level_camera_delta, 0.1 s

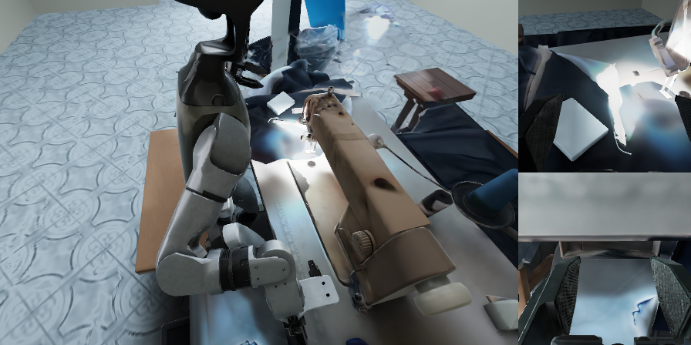R 67 569 95, 17 98 5, 24 1 -97, 49. L 9 407 715, 96 23 -15, -14 -4 -99, 82. Camera 587, 0 78 63, 100 0 0

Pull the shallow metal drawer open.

R499531501501499501499
